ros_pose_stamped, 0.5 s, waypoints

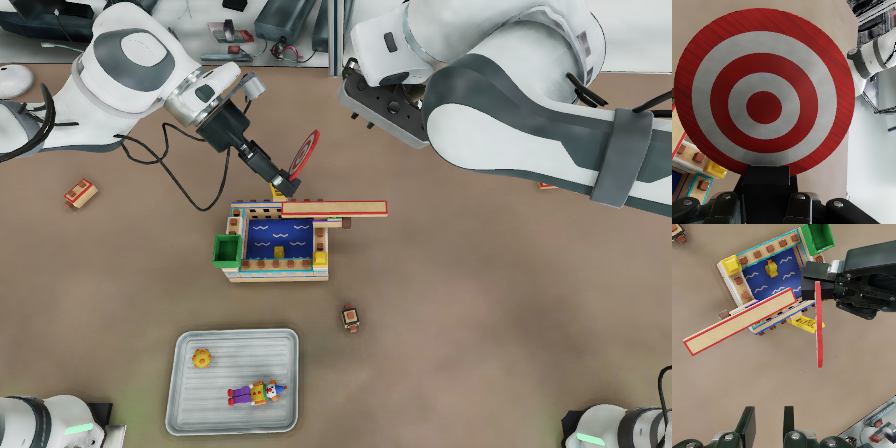R 450 -42 412, 27 31 -91, 31 87 39, 24. L 393 90 292, -43 -68 -60, -65 -23 73, 27. Camera 11 -1 904, 45 0 -89, 2 -100 1
right_pose: {position: {x: 0.4501, y: -0.0420, z: 0.4121}, orientation: {x: 0.181, y: 0.961, z: 0.183, w: 0.104}}
right_gripper: {position: 0.0244}
left_pose: {position: {x: 0.3931, y: 0.0899, z: 0.2923}, orientation: {x: 0.784, y: -0.429, z: -0.030, w: 0.447}}
left_gripper: {position: 0.0270}

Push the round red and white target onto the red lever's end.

right_pose: {position: {x: 0.4530, y: -0.0386, z: 0.4170}, orientation: {x: 0.173, y: 0.961, z: 0.193, w: 0.101}}
right_gripper: {position: 0.0251}
left_pose: {position: {x: 0.4107, y: 0.0319, z: 0.2986}, orientation: {x: 0.743, y: -0.468, z: -0.001, w: 0.478}}
left_gripper: {position: 0.0004}
